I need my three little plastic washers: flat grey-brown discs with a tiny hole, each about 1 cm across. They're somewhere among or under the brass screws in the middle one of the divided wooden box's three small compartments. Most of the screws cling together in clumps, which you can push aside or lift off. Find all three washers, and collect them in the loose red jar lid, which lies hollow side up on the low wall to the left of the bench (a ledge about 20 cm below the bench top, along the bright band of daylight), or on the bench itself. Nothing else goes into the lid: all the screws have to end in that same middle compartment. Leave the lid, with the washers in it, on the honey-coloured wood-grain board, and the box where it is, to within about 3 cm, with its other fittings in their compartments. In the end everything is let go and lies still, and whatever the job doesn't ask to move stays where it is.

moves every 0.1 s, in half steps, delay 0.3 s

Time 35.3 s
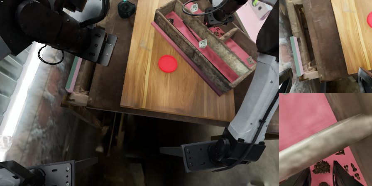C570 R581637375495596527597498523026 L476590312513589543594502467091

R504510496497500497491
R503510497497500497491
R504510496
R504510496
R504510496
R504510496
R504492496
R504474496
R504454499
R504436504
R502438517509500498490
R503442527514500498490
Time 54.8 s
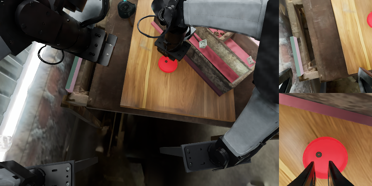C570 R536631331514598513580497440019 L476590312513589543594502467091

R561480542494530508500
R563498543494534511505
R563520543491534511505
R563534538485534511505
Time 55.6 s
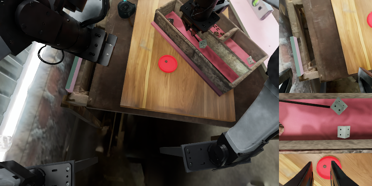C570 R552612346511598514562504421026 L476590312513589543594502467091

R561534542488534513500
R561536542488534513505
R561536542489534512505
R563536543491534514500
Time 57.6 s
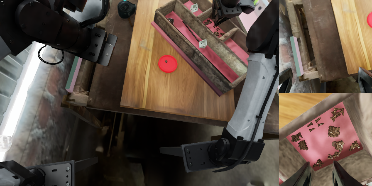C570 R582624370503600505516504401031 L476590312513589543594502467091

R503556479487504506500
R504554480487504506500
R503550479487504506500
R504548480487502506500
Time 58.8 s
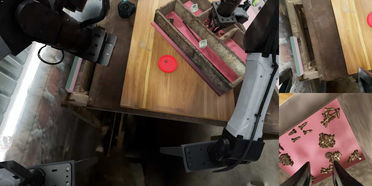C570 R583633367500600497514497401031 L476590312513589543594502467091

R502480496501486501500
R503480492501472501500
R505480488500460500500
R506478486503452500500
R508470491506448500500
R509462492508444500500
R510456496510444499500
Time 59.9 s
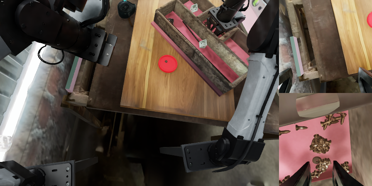C570 R583636362499600494548495412031 L476590312513589543594502467091

R507468505510486499500
R505472506510490499500
R504468507510494499500
R504466507507494499500
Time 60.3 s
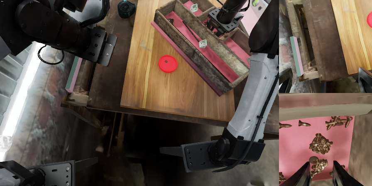C570 R584637361499600494560496420031 L476590312513589543594502467091

R504466507507496499500
R504466507507496499500
R504466507507496499500
R504466507507496499500
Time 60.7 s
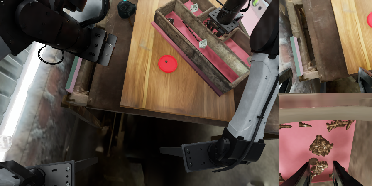C570 R584638361499600494561496421031 L476590312513589543594502467091

R504468507507498499500
R504470507507498499500
R503480506
R501492501
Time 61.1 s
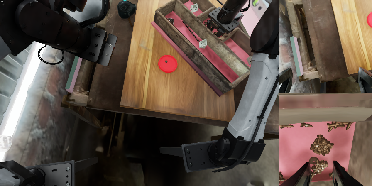C570 R584637361499600495562497422031 L476590312513589543594502467091

hold
hold
hold
R497504497
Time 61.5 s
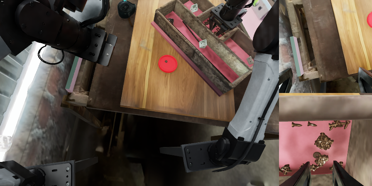C570 R584633362500600498563499422031 L476590312513589543594502467091

R496508496
R493510493
R491512490
R492512494
R492514497
R493516498
R492518497
R490520495
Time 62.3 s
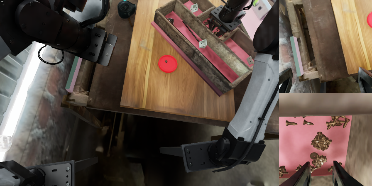C570 R584635361499600497563498422031 L476590312513589543594502467091

R492522494
R492524494
R492526494
R490522495
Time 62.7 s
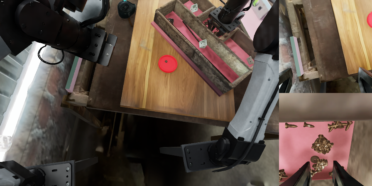C570 R584636362500600499563499422031 L476590312513589543594502467091

R492520494
R492518494
R492518494
R492518494
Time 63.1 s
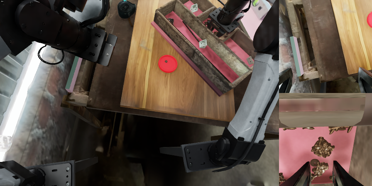C570 R584637362500600499563500422031 L476590312513589543594502467091

R492518494
R493516493494500500479
R495516494494500500479
R497514494496500498490
R497514494496500498493
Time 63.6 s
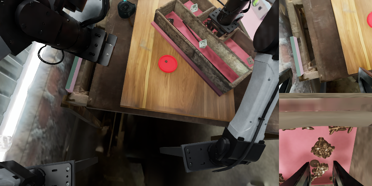C570 R584638362500600499563500422025 L476590312513589543594502467091

R499514493494500500493
R499514493494500500493
R497514494
R499514496
R499514496
R499514496
R499496496
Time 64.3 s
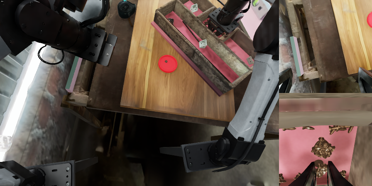C570 R584638362500600499563500422018 L476590312513589543594502467091

R499478496
R499460499
R501444510
R501448516508498500490
R502458523511498501490
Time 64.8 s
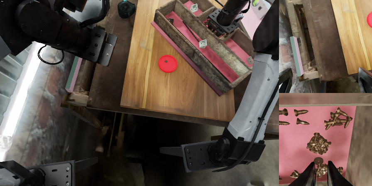C570 R584637360500600495562497422018 L476590312513589543594502467091

R502464520511498501490
R502464520511498501490
R502466520511498501490
R502466520511498501490
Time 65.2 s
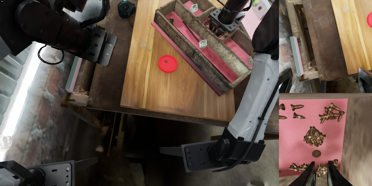C570 R584635359500600493562495422018 L476590312513589543594502467091

R500468518510498499490
R501472513508498500490
R500476508506500500490
R500478506
R500480506
R500486506
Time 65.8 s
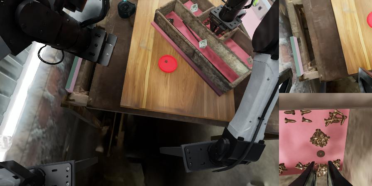C570 R584633361500600495563496422018 L476590312513589543594502467091

R500494503
hold
hold
hold
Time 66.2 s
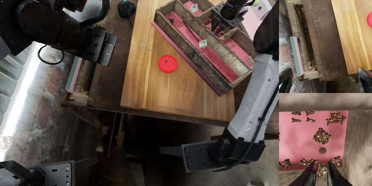C570 R584631362500600497563498422018 L476590312513589543594502467091

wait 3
R492504509
R486506520
R480512531503500500490
R474534531
R473554521490502501490
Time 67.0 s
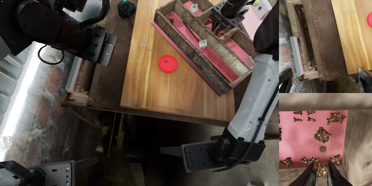C570 R584630362500600497563498422018 L476590312513589543594502467091

R476560518489504502490
R482562513490504501490
R490562507493504501490
R494564500490502501490
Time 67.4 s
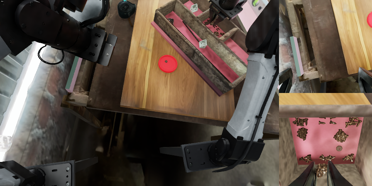C570 R580626369500600503564502423018 L476590312513589543594502467091

R497566494490502501490
R497564494490502501490
R498556491490502501490
R496554487490502501490
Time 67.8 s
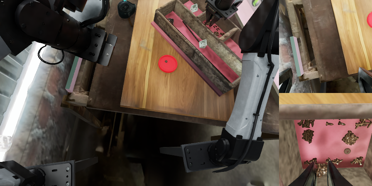C570 R579629371500600502563502422018 L476590312513589543594502467091

R496554487490502501490
R497554484487502501514
R495552483487502501506
R497546484490500501500
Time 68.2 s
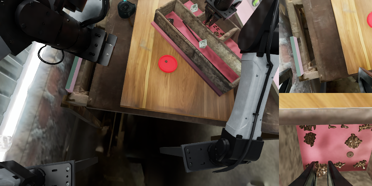C570 R579630372500600503563503422018 L476590312513589543594502467091

R498534489492500500500
R499516496
hold
hold
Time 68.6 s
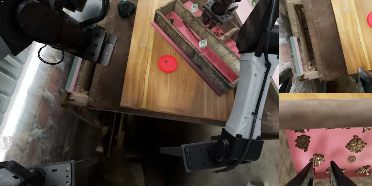C570 R579635370500600499562500422023 L476590312513589543594502467091

hold
hold
R500482500
R501460499
R507456496
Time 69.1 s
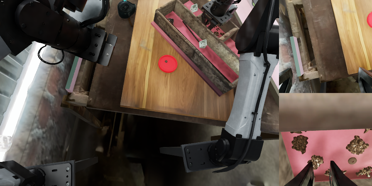C570 R579636370500600498562499422023 L476590312513589543594502467091

R516454499507500499500
R523460493507500499500
R526460484507500499500
R531454486510500499500
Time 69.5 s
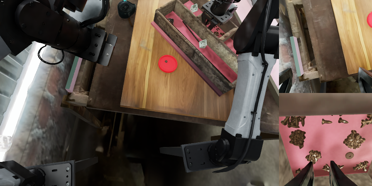C570 R578635369499600495563497422023 L476590312513589543594502467091

R538454482510500499500
R541454482510500499500
R539448484511500498500
R530442495513498499500
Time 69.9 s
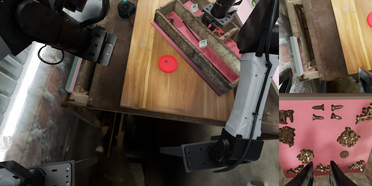C570 R579636366499600493563495422023 L476590312513589543594502467091

R526446499513498499500
R526452499513498499500
R523456498511498498500
R521458500511500498500
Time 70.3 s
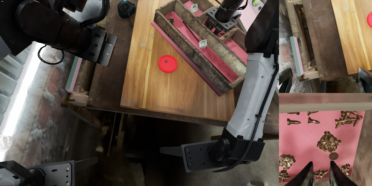C570 R582637362499600492562495422023 L476590312513589543594502467091

R520462504513500499500
R520466504511500498500
R520472504511500498500
R518472502510500499500
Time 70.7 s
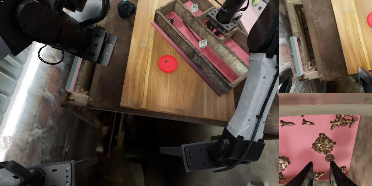C570 R583637361499600493563495422023 L476590312513589543594502467091

R518470502510500499500
R518470502509500498500
R518470502509500498500
R518470502509500498500
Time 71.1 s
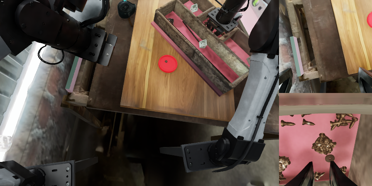C570 R583637361499600494563496422023 L476590312513589543594502467091

R518470502509500498500
R517472504507500499500
R511474503
R504478504
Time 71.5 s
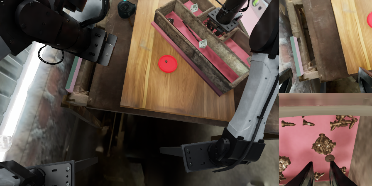C570 R584637361499600495563497422023 L476590312513589543594502467091

R498484504
R497494503
hold
hold
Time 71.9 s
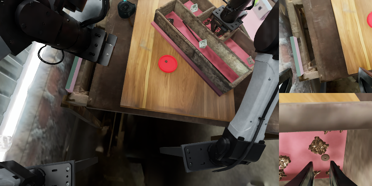C570 R586635362499600497562498422023 L476590312513589543594502467091

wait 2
R499504496495500497500
R500504492492500494500
R505504493491500492500
R503506497492500491500
R500510503493500493500
R499516501495500494500
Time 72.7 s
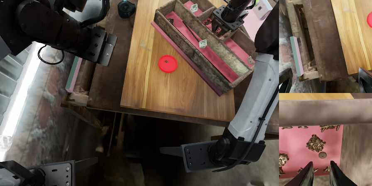C570 R586633360501600496563496422023 L476590312513589543594502467091

R497518503
R499522501
R497522500494502500500
R497522500494502500500
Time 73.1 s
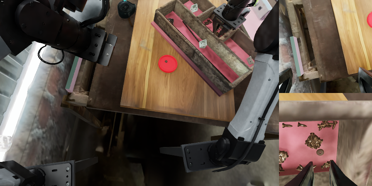C570 R587631360504600495563494423023 L476590312513589543594502467091

R497520500
R499516499
R500506500
hold
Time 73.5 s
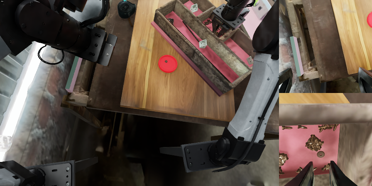C570 R587633361504600494563493423023 L476590312513589543594502467091

hold
hold
hold
hold
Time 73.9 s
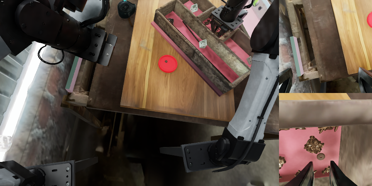C570 R587634361504600493563492423023 L476590312513589543594502467091

R500506500
R500510500
R500516500
R500518497
R500522497
R499524496
R498528491
R498532489
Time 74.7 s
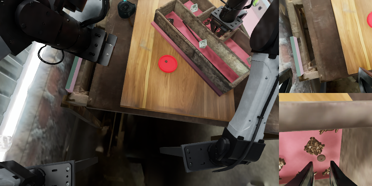C570 R587635361505600493563492422023 L476590312513589543594502467091

R498528486
R498524486
R498518486
R498516489
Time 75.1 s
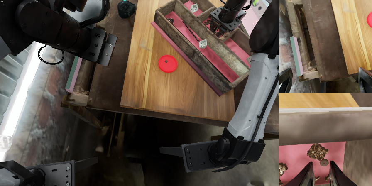C570 R587636362505600495563493422023 L476590312513589543594502467091

R498516489
R498516489
R498514489
R498514489
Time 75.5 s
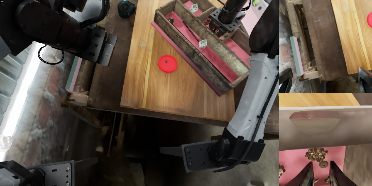C570 R587637361505600494563492422023 L476590312513589543594502467091

R498514489496500501484
R498514489496500501484
R502514485494500500494
R502514485
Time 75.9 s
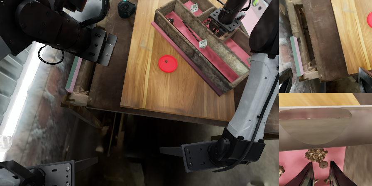C570 R586638362504600494563493422018 L476590312513589543594502467091

R502512485494500500500
R502512485494500500500
R502512485494500500500
R502512485493500501500
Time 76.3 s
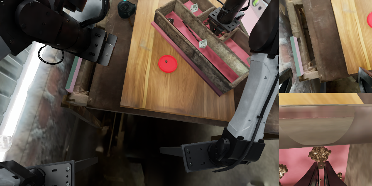C570 R586638362505600495563493423010 L476590312513589543594502467091

R502514485493500501500
R501514486
R499512487
R501514486
R501512486
R501512486
R499512487
R501512489
R501512489
R501512489
R498512489
R499512487
R499512487
R498484489
R498456489
R496410498503500500500
R497366530517502498500
R483352532524502497500
R470352529531504496500
R449386503530504495500
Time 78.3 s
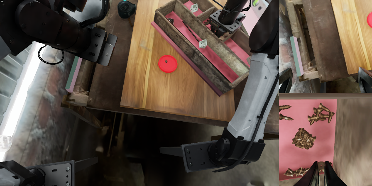C570 R585634357504599486563487423010 L476590312513589543594502467091

R434408486529506493500
R429432469524510494500
R431448465519512494500
R434456462519512494500
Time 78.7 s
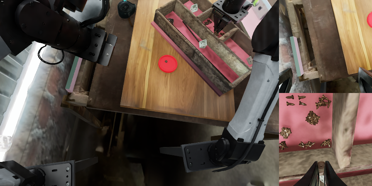C570 R580621356505599491562490422010 L476590312513589543594502467091

R435456464520514493500
R434452465522514494500
R434450468523514493500
R434454468522514494500
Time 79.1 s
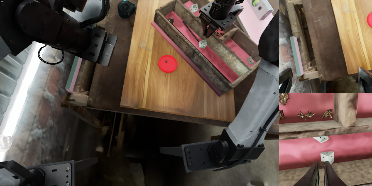C570 R570620349508599494560490421010 L476590312513589543594502467091

R434456465522514494500
R434460468523516496500
R434462468523516496500
R436474471523516496500
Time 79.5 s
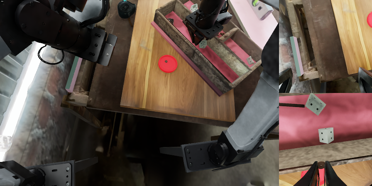C570 R558619340513599497557490419010 L476590312513589543594502467091

R439486471523516496500
R452508479520514498500
R461522486520512501500
R480506499515510502500
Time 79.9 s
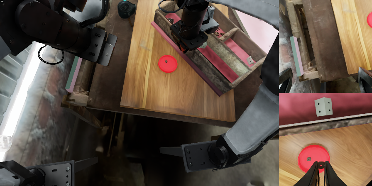C570 R546620332517598500554490416010 L476590312513589543594502467091

R490508504513508502500
R492512515514506504500
R494522511510502502500
R492514509507500502500
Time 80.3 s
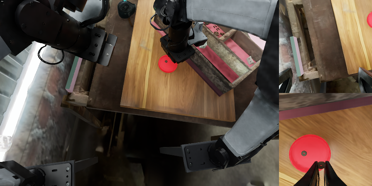C570 R540628326520598503550493414010 L476590312513589543594502467091

R494514508
R494510511507500502500
R494510511506500500500
R494508511
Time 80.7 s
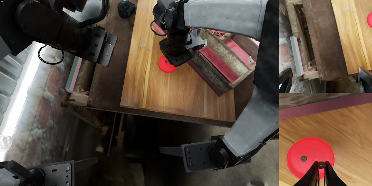C570 R540633326519598506548495413010 L476590312513589543594502467091

R492506512507500502500
R492504512507500502500
R492504512507500502500
R492500512
